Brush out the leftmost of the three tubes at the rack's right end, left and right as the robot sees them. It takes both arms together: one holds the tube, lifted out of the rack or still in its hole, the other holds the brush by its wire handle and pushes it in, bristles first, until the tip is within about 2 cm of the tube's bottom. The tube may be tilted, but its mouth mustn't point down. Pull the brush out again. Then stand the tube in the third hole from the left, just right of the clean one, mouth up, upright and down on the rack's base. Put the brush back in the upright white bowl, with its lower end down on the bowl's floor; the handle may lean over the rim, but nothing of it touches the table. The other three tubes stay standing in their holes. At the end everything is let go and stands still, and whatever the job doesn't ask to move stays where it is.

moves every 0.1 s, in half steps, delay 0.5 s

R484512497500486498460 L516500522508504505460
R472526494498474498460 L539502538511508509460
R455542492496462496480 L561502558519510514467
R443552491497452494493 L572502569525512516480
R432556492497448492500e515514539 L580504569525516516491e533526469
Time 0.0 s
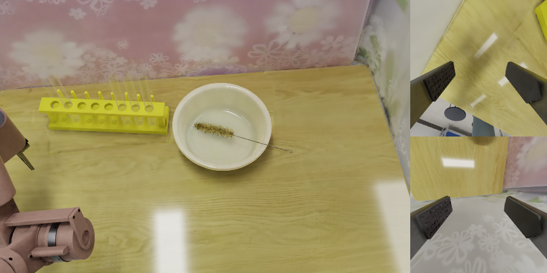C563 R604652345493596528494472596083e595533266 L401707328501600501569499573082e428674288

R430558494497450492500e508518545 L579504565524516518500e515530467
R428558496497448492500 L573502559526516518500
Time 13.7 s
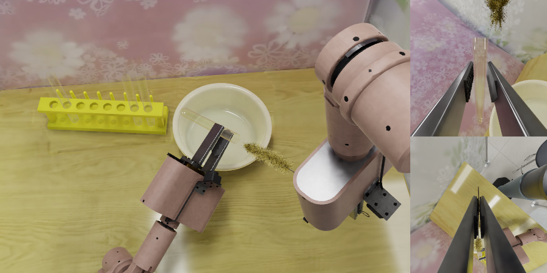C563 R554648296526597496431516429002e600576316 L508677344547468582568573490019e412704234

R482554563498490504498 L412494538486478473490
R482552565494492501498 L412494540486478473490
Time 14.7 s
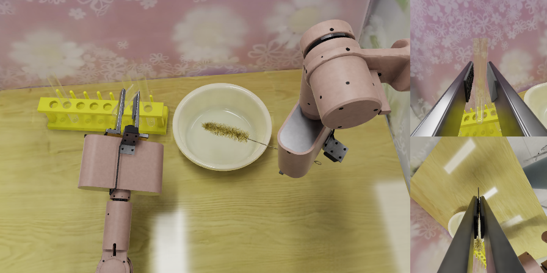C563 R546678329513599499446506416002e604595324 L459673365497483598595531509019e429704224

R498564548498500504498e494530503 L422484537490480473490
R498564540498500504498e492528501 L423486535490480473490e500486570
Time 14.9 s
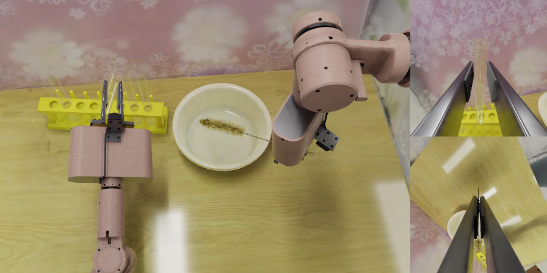C563 R545684336512599497447504415002e604600325 L450672369487488598596522516019e433703227

R498564524 L448496523494486481490e469494559
R499566508 L471506513499492492490
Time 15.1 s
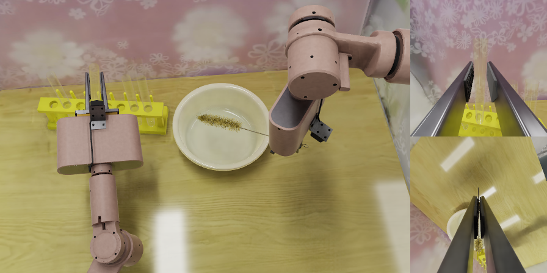C563 R545689340510599496449502414002e603603325 L443672372480493598597516521019e434703231

R500550500 L489510507
R500532498 L494510501e456502516
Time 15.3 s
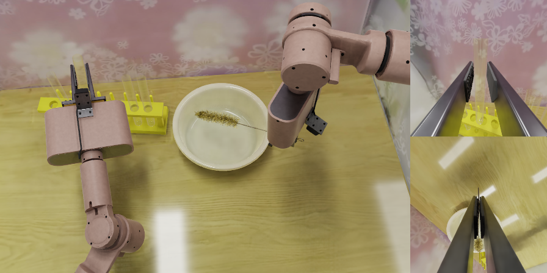C563 R545695347509600496449501414002e603607326 L436671376473499596596509527019e436702237

R498514498 L496504500e457502514
R498504500
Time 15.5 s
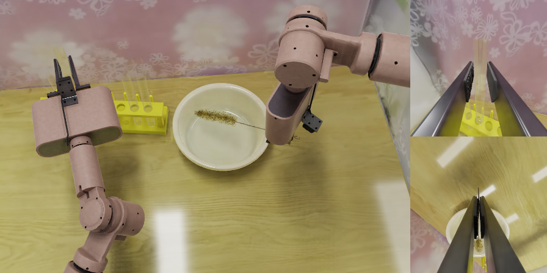C563 R544702349507600495448500415002e602610326 L429670379467504594594502533019e435701243

hold
hold
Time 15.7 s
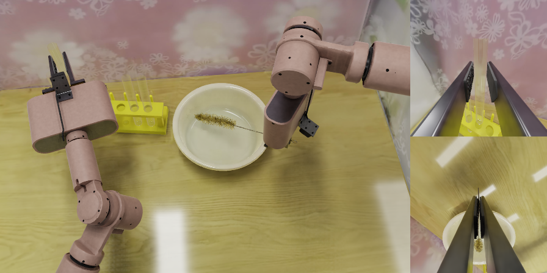C563 R544708349508600495448499414002e601613326 L429671380467505594594500534019e432701245

hold
R500504500 L502506498
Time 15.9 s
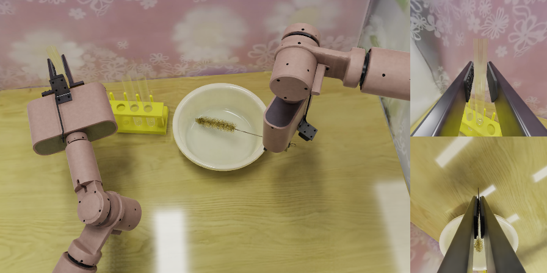C563 R544709349508600495448500414002e601614326 L427672380466505594594500534019e429701246

R500510500 L506514497
R500514500 L504518498e465500509
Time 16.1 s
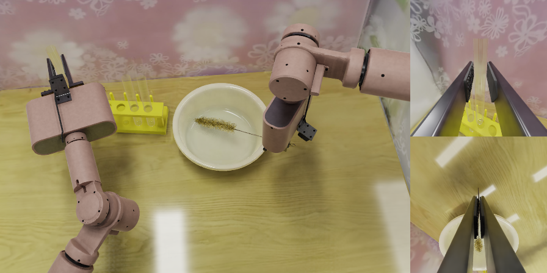C563 R544709349508600495448500414002e601615326 L427672380466505594594500534019e428701246

R500516500 L500520498e455500514
R500516500 L498514502
R500518500 L500512504
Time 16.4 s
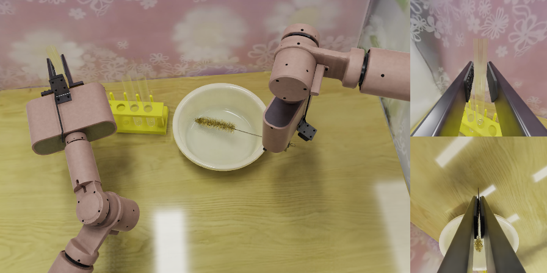C563 R544709349507600495448500414002e601615326 L427672380466505594594500534019e428701246

R500518500 L500506500
R500516498 L496504496e471498509
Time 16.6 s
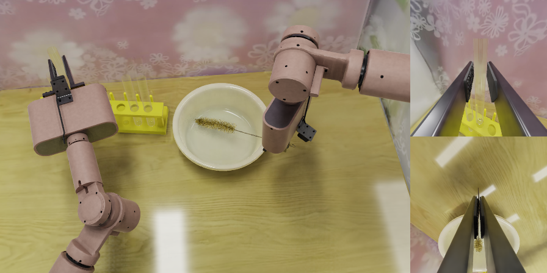C563 R544711349507600495448500414002e601616326 L429674379466505594594499534019e426701247

R500512498 L496504498e467498513
R500512500 L500504502
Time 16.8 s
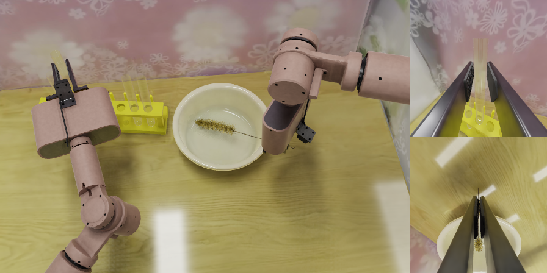C563 R544713349507600495448500414002e601617326 L428676379466505594594500534019e423701247

R500508500 L502506502
R500506500 L502510502
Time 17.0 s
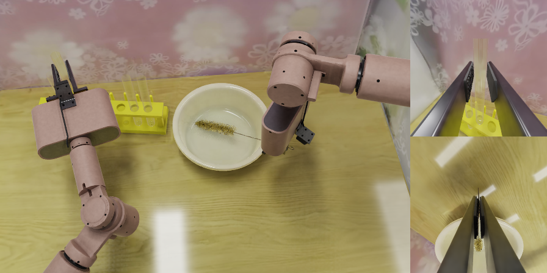C563 R544714349507600495448500414002e601618326 L428677380466505594594500534019e422701248

L502506502
Le490498505
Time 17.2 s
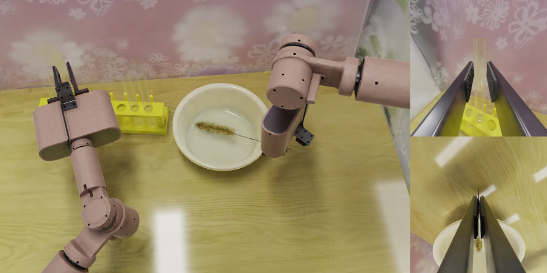C563 R544715349507600495448500414002e601618326 L428678379466505594594500534019e420701249

Le490498505
hold
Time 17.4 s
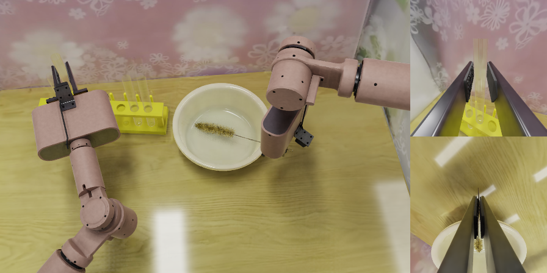C563 R544716349507600495449500414002e600619326 L428678379466505594594500534019e418701249

hold
hold
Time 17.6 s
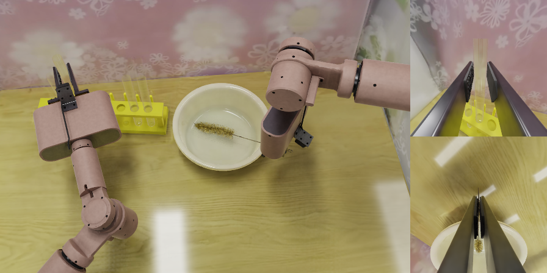C563 R544716349507600495449500414002e600619326 L428679380466505594594500534019e418701249

L500506502
L500510504498500500490
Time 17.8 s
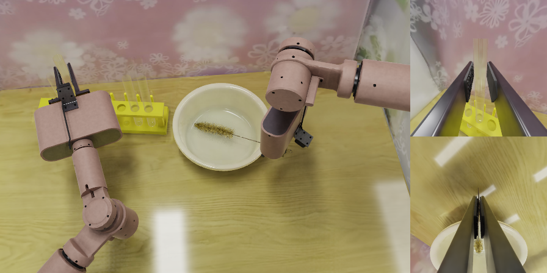C563 R544717349507600495449500414002e600619326 L428679380466505594594500534019e418700250

L500520502
L500528502
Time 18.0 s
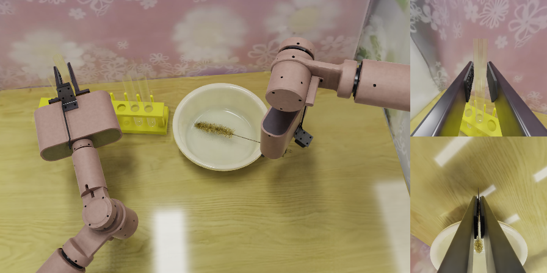C563 R544717349507600495449500414002e600619326 L428679380466505594594500534019e417700250

L500542502498500500490e480500500
L500550502e480500500
L500544502
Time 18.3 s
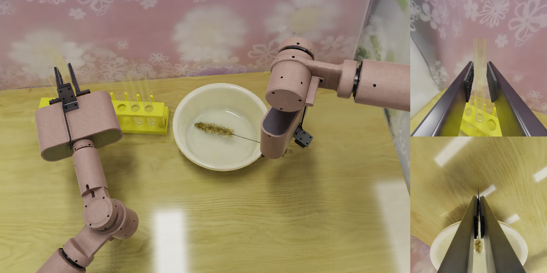C563 R544717349507600495449500414002e600619326 L429680380466505594594500534019e417700250

L498536500
L498526500
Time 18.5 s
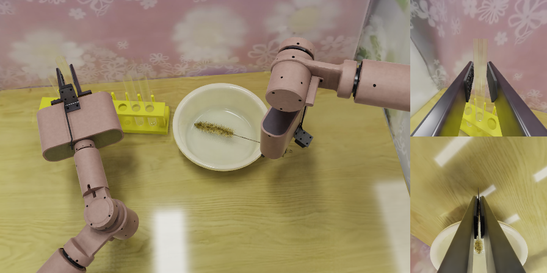C563 R544717349507600495449500414002e600619326 L429682381466505594594499534019e417700250

L500516500
R500500500500500500528 L500506500498500502514
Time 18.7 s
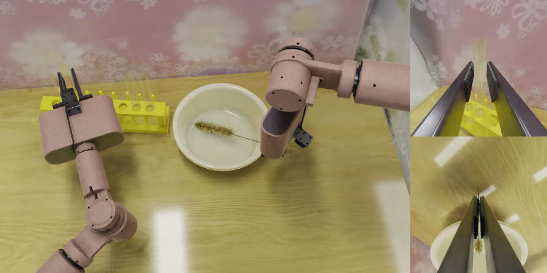C563 R544717349507600495448500414002e600619326 L428688381466507594594499534019e415700250

R500498500500500500528 L500502500498500500508
R500500500500500500513
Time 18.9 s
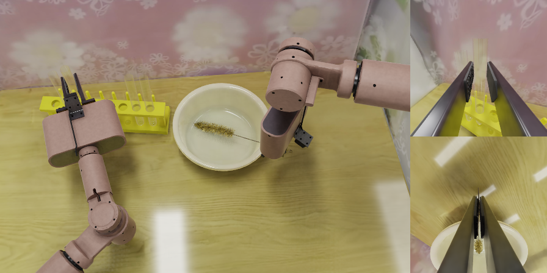C563 R544717349507600495448500414002e600619326 L429691381466506594594499534019e414700250

hold
hold
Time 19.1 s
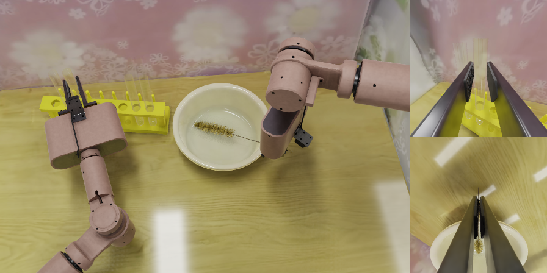C563 R544717349507600495448500414002e600619326 L429693381466506594594500534019e414700249

hold
hold
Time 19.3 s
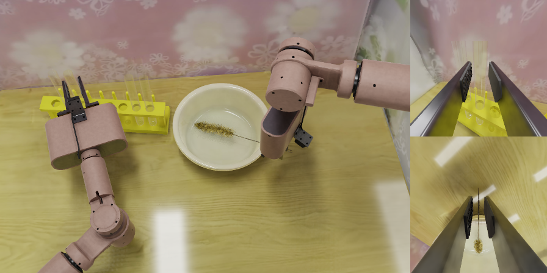C563 R544717349507600495448500414029e600619326 L429693381466507594594501534029e414700249

R500492500 L503500494
R500482500 L505500488
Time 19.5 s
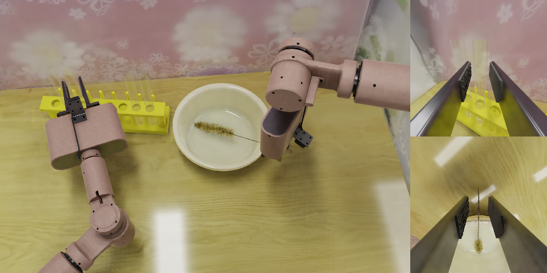C563 R544717349507600495448500414029e600619326 L429693381466507594594501534028e414700249

R498466502 L510498473
R496450504 L516498461
R496442504 L520498452
R496442504 L523498448
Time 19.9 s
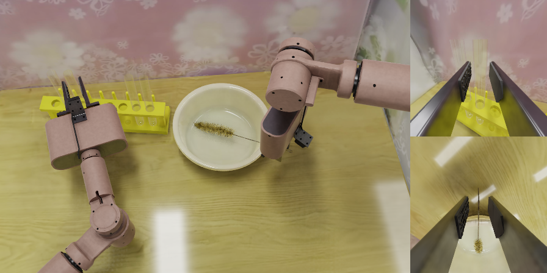C563 R544717349508600495448500414029e600619326 L429693381466507594594500534028e414701249

R496454504 L520500458
R496468504 L515500469e498504482
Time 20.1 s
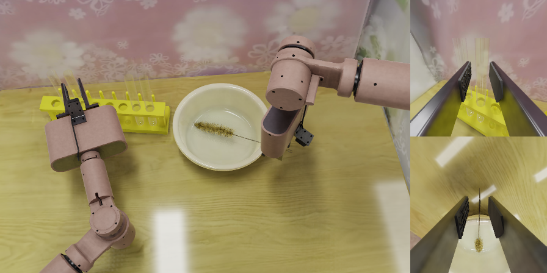C563 R544714349508600495449500414029e600617326 L429693378466507594594500534028e414701247

R498484502 L505500484e493502493
R500496500 L502500496
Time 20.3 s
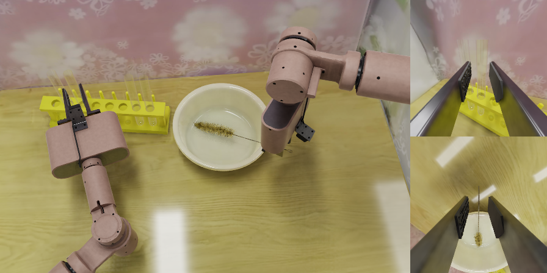C563 R544708350508600495449500414029e600614326 L431693374466507594594501534028e415702244

hold
hold
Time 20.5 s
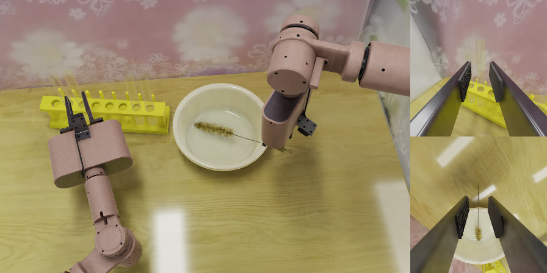C563 R543702350508600496449500414029e600611326 L434693368466507594594500534028e416703240

hold
hold
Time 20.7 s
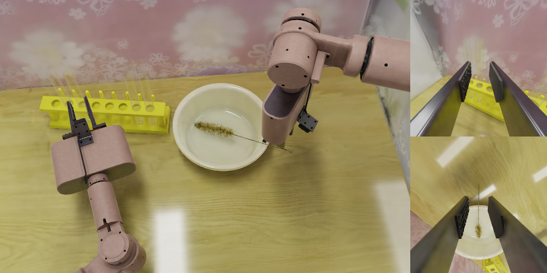C563 R543701350508600496449500414029e600610326 L435693367466507594594500534028e416703240

hold
hold
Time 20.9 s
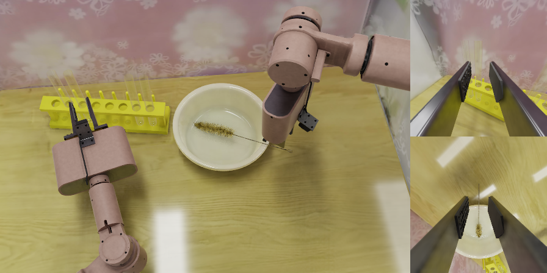C563 R543701350508600496449500414029e600610326 L435693367466507594594500534028e416703240

hold
hold
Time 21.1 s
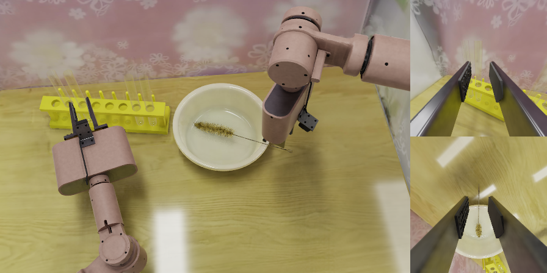C563 R543701350508600496449500414029e600610326 L435693367466507594594500534028e416703240

hold
hold
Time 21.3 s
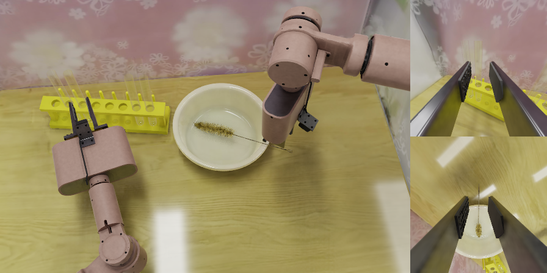C563 R543701350508600496449500414029e600610326 L435693367466507594594500534028e416703240

hold
hold
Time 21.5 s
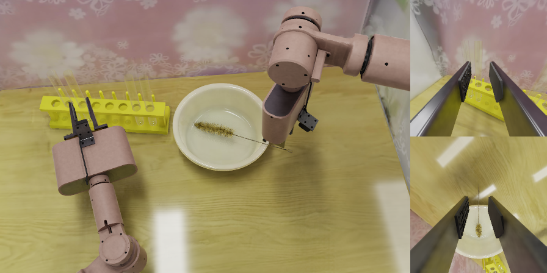C563 R543701350508600496449500414029e600610326 L435693367466507594594500534028e416703240

hold
hold
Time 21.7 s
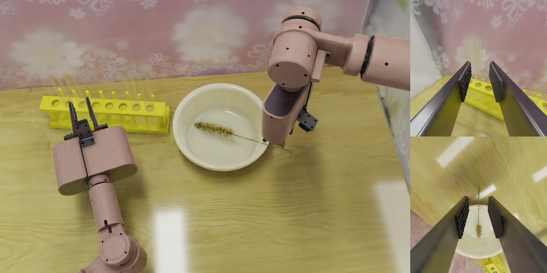C563 R543701350508600496449500414029e600610326 L435693367466507594594500534028e416703240

hold
hold
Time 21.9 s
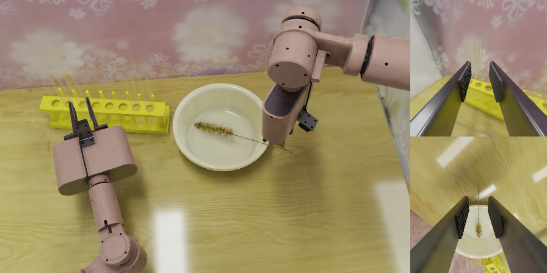C563 R543701350508600496449500414029e600610326 L435693367466507594594500534028e416703240

done
